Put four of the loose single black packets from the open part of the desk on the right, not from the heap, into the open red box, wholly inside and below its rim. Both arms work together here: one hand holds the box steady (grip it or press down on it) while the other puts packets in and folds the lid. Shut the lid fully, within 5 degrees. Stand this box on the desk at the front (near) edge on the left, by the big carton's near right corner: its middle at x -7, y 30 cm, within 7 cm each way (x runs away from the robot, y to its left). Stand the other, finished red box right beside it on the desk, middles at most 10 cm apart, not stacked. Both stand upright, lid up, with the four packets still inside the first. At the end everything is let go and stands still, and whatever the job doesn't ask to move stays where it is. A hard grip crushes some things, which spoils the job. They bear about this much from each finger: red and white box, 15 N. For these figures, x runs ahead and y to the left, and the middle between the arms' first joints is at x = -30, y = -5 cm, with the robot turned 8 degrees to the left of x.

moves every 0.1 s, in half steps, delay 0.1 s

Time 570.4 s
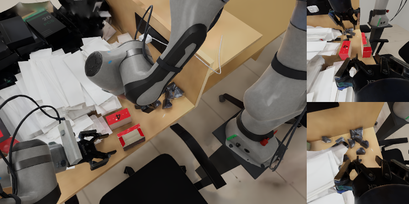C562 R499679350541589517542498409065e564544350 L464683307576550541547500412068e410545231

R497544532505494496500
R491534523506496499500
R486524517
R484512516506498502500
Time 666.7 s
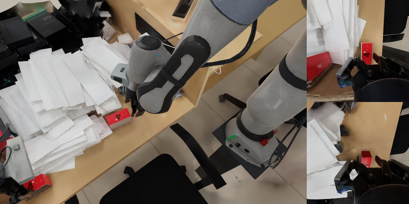C562 R479683342478597491544502410064e569538334 L397681271506600501554498416054e405534188

R480546484494502501500 L497314486508498498500
R481536485493500503500 L486320478507498500500
R482528488492500502500 L475326473506496502500
R484520492494502501500 L461334469505496503500
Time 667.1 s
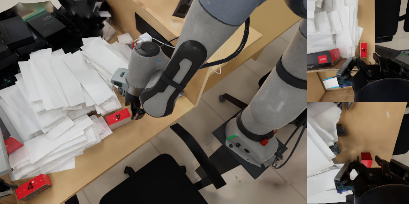C562 R478688341478597491544502410064e565540338 L397656271509600503554498416054e404537164

R485516494 L450340466
R491514484494508501493 L433350459
R498514472494514501493 L419360452
R506514463494520501493 L395384441
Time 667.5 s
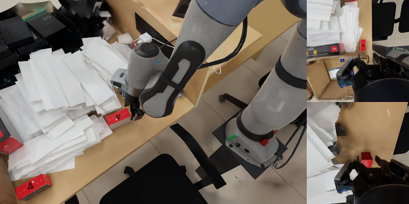C562 R477688340478597490543501410061e564540338 L390634269509600504556499417054e406542151

R513512460497522501500 L379404432
R508512464497522501494 L375430427
R499510470498520499494 L378446427
R483508476498518499494 L398458433
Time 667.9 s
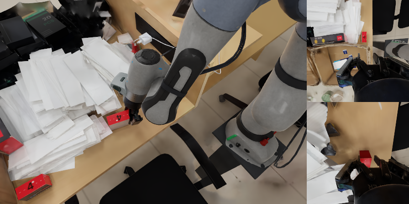C562 R476689336476597491533500406054e562541336 L373621262508600505556500417054e409544147

R470508480498514499500 L415464440
R459506482498510499500 L436468449
R455508484498508499500 L448472455
R466512489497506498500 L465478462
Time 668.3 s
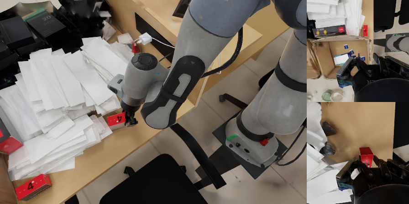C562 R473689334474596494526501404051e560541334 L361618257508599506556500417054e410544146

R480516494498504496500 L478484468
R492518497 L486488474
R498518499 L490490476
R501516498 L490490476
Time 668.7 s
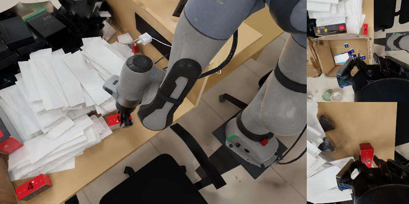C562 R469688333474596495525501403051e558542333 L359617255508600506556501417054e410545146

R501514498 L492490480
R499514497 L496490485
R499510497 L500494490
R499506497 L505496493
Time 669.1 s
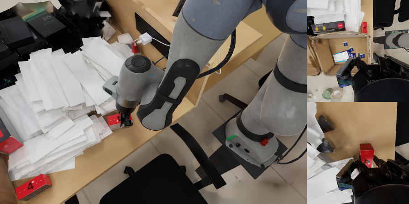C562 R469690333475597494524500403051e557542333 L357616253507600504556500417054e410545145

L505498496
L504502498
L504504501
L504506501
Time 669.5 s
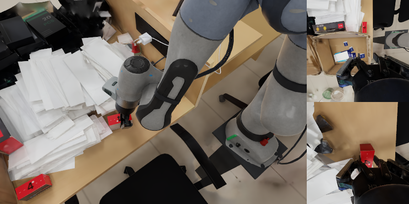C562 R469691333476597493524499403051e556543334 L357615252507600505556500417054e410546144

L504508501
L503506502
L502504501
hold
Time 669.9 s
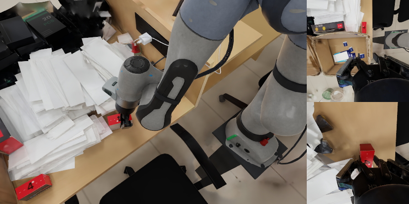C562 R469691333476597493524499403051e556543334 L358615252507600505555500417054e410546144

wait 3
R501496506500496500500
R499496509500492500500
R498496511500492500500
R499496512500492500500
R500498510
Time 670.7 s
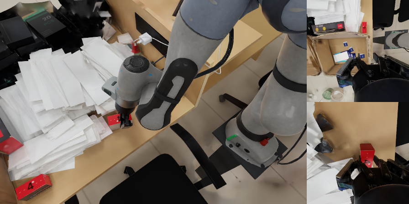C562 R469690333476597493525499403051e557543334 L358615252507600505555500417054e410546144

R500498507
R501498506
R501498506
R501500506500498500487
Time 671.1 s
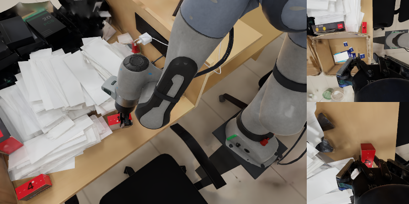C562 R469690333476597493527499404051e557543335 L358615252507600505555500417054e410546144

R501500506500498500487
R502500501500500500488
hold
hold
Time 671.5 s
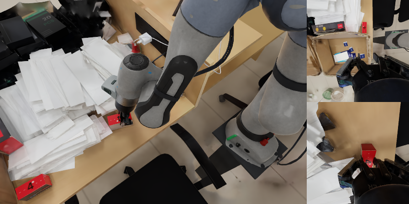C562 R469690334476597493528500404038e557543335 L358615252507600505555500417054e410546144

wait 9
R502488497
R506476495
R508468491
R511462491
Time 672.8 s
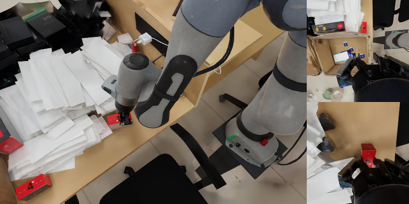C562 R469689334476597492527499404039e558542335 L358615252507600505555500417054e410546144

R513470495
R516480499
R516490501
R515496503
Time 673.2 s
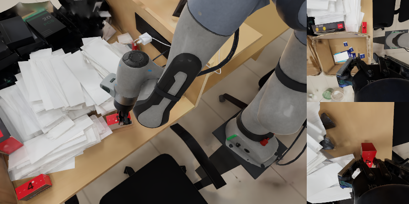C562 R469686332476597492527499404039e561541333 L357615252507600505556500417054e410546144

R513496502
R511496502
R506494502
R503496499
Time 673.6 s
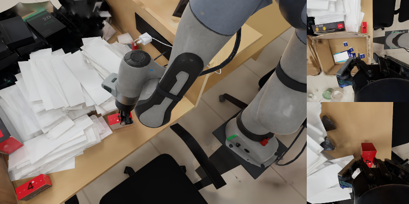C562 R470686333476597492527499404039e561540333 L357615252507600505556500417054e410546144

hold
hold
hold
hold
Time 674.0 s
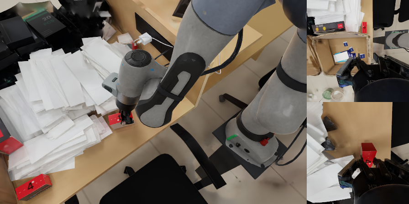C562 R471685333476597493528500404039e562540332 L357615252507600505556500417054e410546144

hold
R494500452500496500500
R488500404500492500500
R476500365500490500500
R465500345500488500500
R439500355501486503500
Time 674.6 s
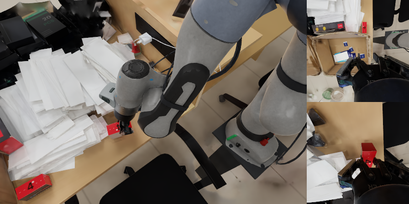C562 R470685319477597491532499405039e561540329 L357615252507600505556500417054e410546144

R418502369501484503500
R393508383500482500500
R376518394498480499500
R364526398499480497500
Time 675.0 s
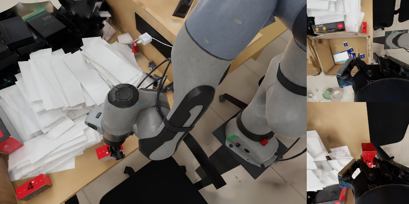C562 R462681298476597490541500409039e557542324 L357615252507600505556500417054e410546144

R357534400499480497500
R356536399499482497500
R354536398500482500500
R352536401500486500500
